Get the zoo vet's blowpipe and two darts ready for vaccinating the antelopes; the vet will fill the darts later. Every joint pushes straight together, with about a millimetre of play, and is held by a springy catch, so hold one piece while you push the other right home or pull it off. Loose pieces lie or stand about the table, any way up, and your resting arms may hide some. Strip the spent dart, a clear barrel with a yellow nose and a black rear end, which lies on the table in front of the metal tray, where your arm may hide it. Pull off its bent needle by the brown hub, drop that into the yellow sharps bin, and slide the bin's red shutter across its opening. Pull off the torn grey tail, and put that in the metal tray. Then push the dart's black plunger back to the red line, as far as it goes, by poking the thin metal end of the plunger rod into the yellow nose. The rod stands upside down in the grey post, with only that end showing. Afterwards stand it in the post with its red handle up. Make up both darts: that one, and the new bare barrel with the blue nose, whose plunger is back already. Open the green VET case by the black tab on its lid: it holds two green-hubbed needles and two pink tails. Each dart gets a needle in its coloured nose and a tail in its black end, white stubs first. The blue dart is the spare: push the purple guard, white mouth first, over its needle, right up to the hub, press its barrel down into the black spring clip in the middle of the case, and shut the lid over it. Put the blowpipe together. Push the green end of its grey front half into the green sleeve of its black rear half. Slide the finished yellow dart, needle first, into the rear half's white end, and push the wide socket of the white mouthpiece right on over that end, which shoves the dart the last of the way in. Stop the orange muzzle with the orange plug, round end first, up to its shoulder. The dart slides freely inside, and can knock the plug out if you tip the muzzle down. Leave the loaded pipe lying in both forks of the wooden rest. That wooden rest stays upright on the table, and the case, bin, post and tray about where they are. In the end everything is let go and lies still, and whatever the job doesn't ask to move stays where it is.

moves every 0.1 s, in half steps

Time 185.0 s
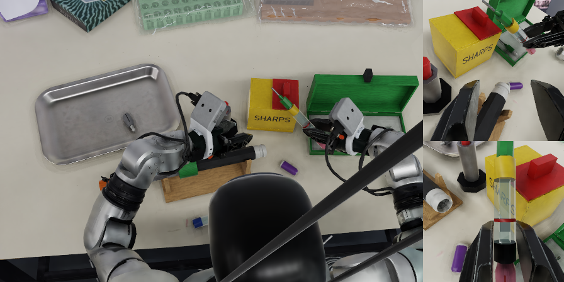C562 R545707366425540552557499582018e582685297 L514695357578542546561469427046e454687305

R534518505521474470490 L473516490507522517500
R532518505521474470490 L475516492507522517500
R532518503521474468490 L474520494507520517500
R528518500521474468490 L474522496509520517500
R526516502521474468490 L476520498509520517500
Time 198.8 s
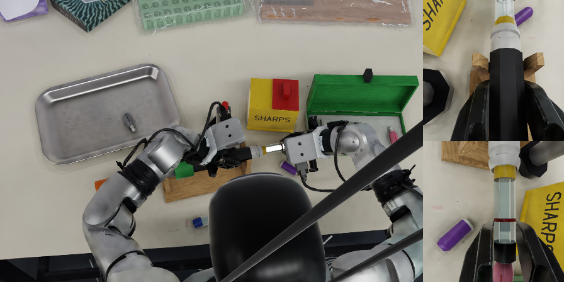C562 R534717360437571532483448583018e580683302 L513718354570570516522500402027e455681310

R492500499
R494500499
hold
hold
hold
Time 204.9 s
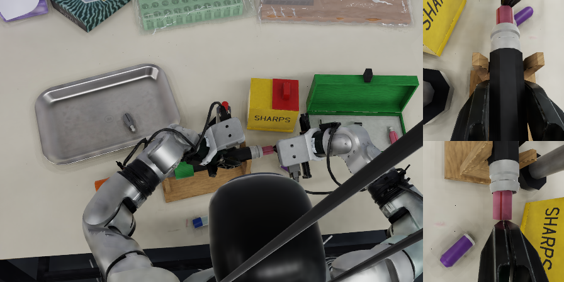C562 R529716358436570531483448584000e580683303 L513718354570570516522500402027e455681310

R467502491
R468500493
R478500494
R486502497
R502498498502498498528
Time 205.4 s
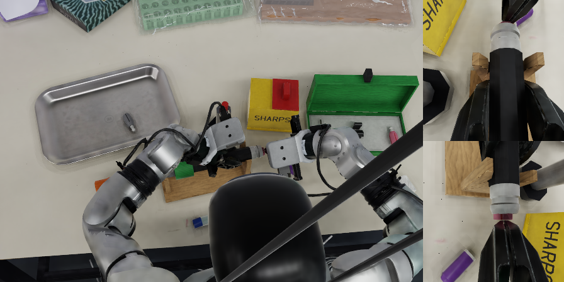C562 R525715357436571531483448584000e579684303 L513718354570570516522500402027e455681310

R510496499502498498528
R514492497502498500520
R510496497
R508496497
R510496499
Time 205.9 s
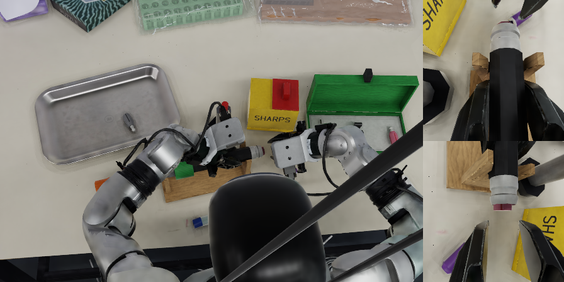C562 R528714357436571531482447583027e580683302 L513718354570570516522500402027e455681310

R516496499
R516496497
R510498497
R504500498
hold
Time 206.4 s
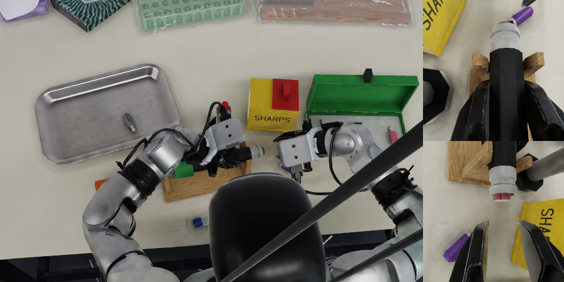C562 R530713357436570531482447583027e581682302 L513718354570570516522500402027e455681310

hold
hold
hold
R512498495498508502506
R527494492494516503506
R546486484490526505510
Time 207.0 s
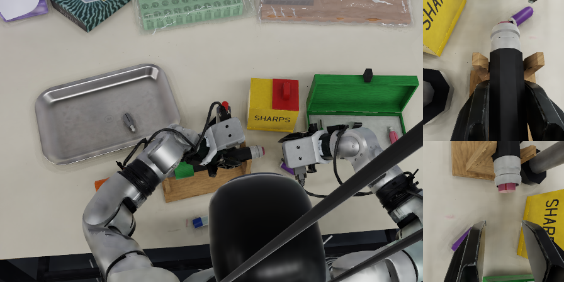C562 R533714356437571532485449585032e582682300 L513718354570570516522500402027e455681310

R558480483489534507508
R566476478487538509511
R564472479489540511508
R566472480489540511511
R566474480489540509507
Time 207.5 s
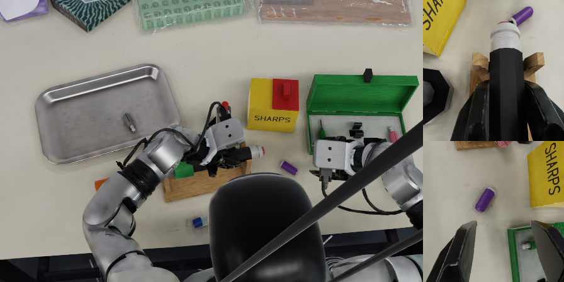C562 R549711349445573541516460590050e590676288 L513718354570570516522500402027e455681310

R568474480489540509510
R570476480489540509507
R572478480489540509505
R572480482491540509500
R574486482491542507500e502502458
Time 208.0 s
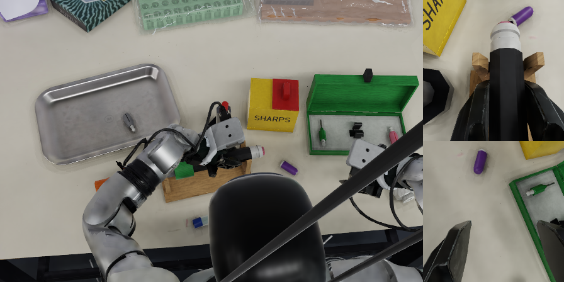C562 R565708343454574548545472585058e593671277 L513718354570570516522500402027e455681310

R574492480489542507500e499506462
R574498480487542507500
R576506478485542507500
R574514478485542507500
R572520478485542507500
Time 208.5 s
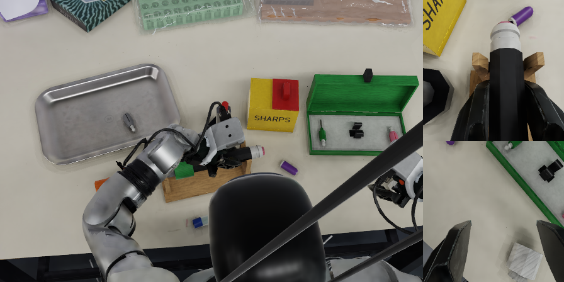C562 R579709339465577554569483570058e592672270 L513718354570570516522500402027e455681310

R570526480483542507500
R568530482483544509500
R547524486488530505500
R541526490490528505500
R537526491490526503500
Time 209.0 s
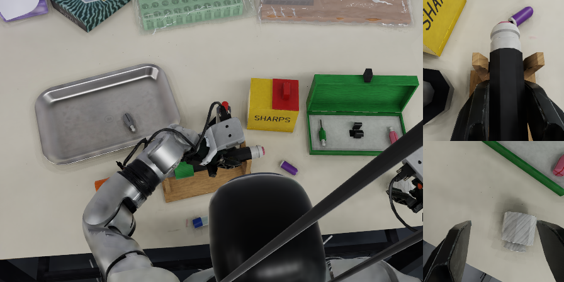C562 R589713337473580554584491554058e592673269 L513718354570570516522500402027e455681310

R537532489488528505500
R525526488490518503500
R521524490492516501500
R519522492492514501500
R519522492492514501500
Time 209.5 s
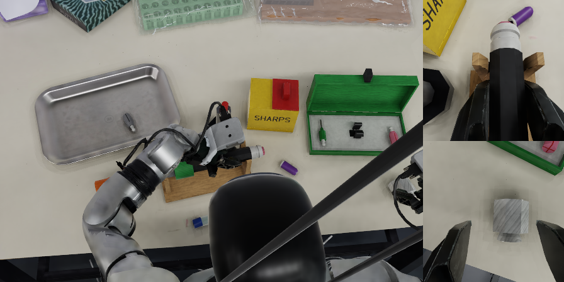C562 R594717336479582554591496541058e592674270 L513718354570570516522500402027e455681310

R519522492492514501500
R519522492492514501500
R517522491492514501500
R517520491492512501500
R511516491494508501500
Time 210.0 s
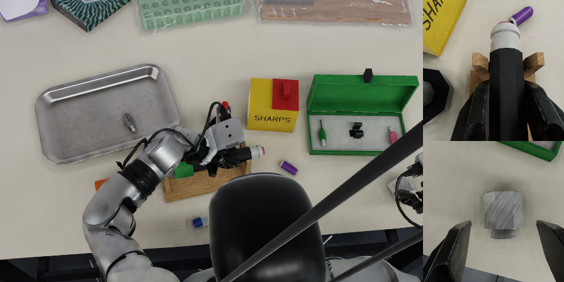C562 R597720336482583553594499534058e592675272 L513718354570570516522500402027e455681310

R509512491496504500500
R505508492
R505508492
R505508492
R505508492
R505506494
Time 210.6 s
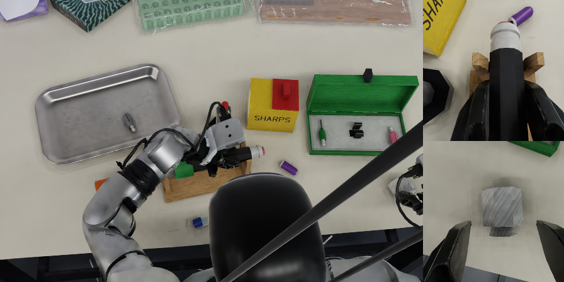C562 R597721336482583552594500533058e592676271 L513718354570570516522500402027e455681310

R504504496
hold
hold
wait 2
R500508504
R497516510500496500500
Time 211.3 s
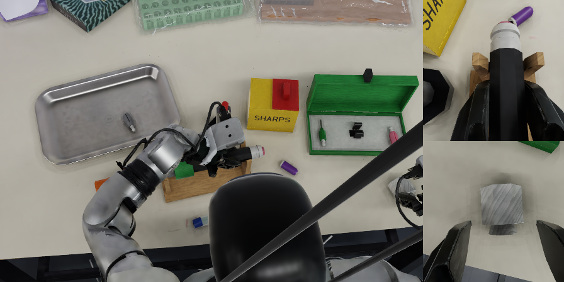C562 R597721335482584552595500533058e592676271 L513718354570570516522500402027e455681310

R495522516500494500500
R495522516500492500500
R493524513498494500500
R493522511
R493520509
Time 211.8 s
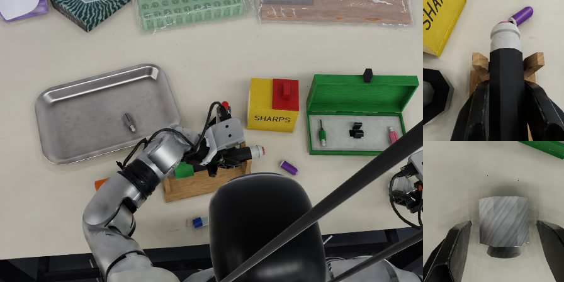C562 R596726339480584551593500536058e591678275 L513718354570570516522500402027e455681310

R497516508
R497512508
R497510508
R497506506502498500460
R499502506502498500460
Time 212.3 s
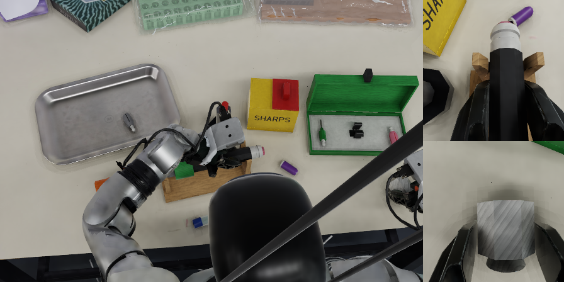C562 R596729340480584550593500536046e590680277 L513718354570570516522500402027e455681310

R497498506502500500460
R498498504500500500461
R498498504500500500461
R498498502500500500461
R498490502
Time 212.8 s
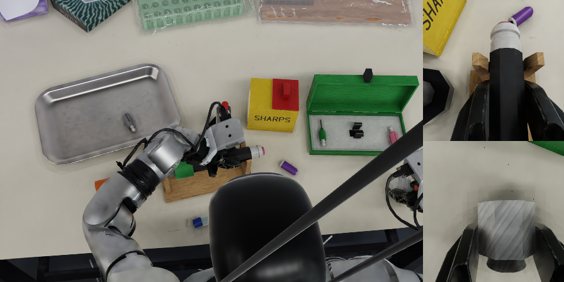C562 R596729340480584551593500536040e590679277 L513718354570570516522500402027e455681310

R498482502
R500468502
R500458502
R498444502
R496438502
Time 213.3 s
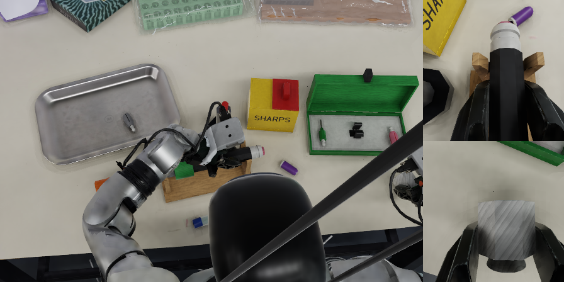C562 R596722340482585550593499536040e591676276 L513718354570570516522500402027e455681310

R496452504
R496474504
R498490502
R500494502
R500494502
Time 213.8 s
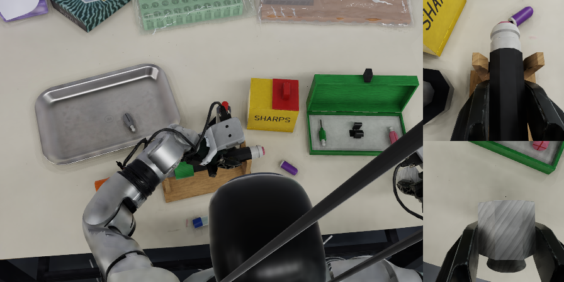C562 R596718340481584551593499536040e592674276 L513718354570570516522500402027e455681310

hold
hold
hold
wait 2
R488498503504492498490
R475496508508486497490
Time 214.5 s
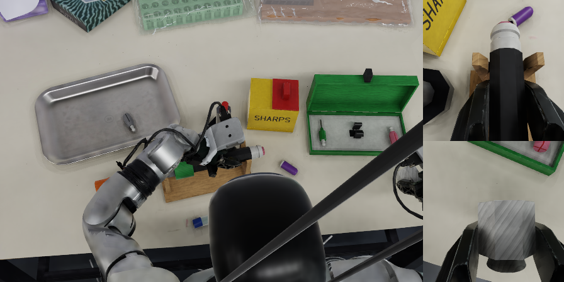C562 R595717340480584551592499538040e592674276 L513718354570570516522500402027e455681310

R454492516515474493490
R442492521519466492490
R436494525521462490490
R434496524521460488490
R434496524521460488490
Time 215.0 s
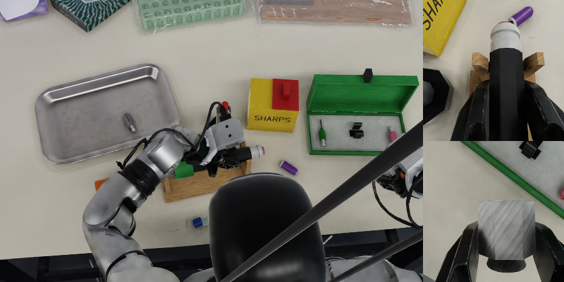C562 R582715345471578556580487559040e592675276 L513718354570570516522500402027e455681310

R433494526521460488490
R433496526521460490490
R434498524521460490490
R434502524521460490490
R432502524521460490490
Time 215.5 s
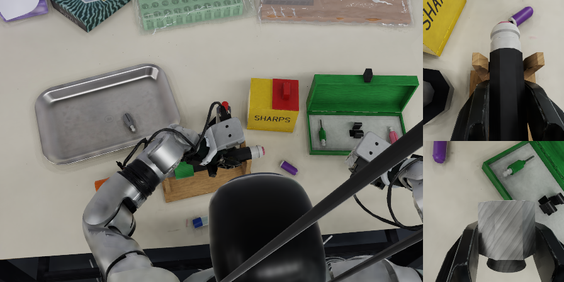C562 R569714350460572557558471576040e591677279 L513718354570570516522500402027e455681310

R432502524521460490490
R432506520521462490490
R432508520521462488490
R430510518521460488490
R430510518519460490490
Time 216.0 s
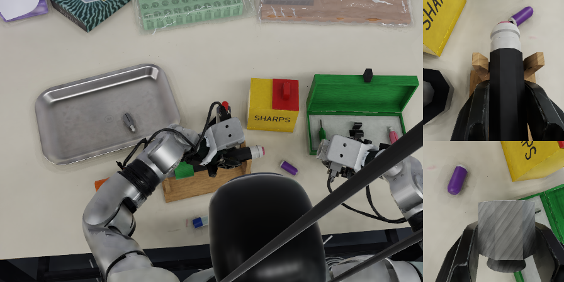C562 R556714355451567556535457583040e589680285 L513718354570570516522500402027e455681310

R428512516519460490490
R429514514519460490490
R427516512519458488490
R429514510519460490490
R435512506517466491490
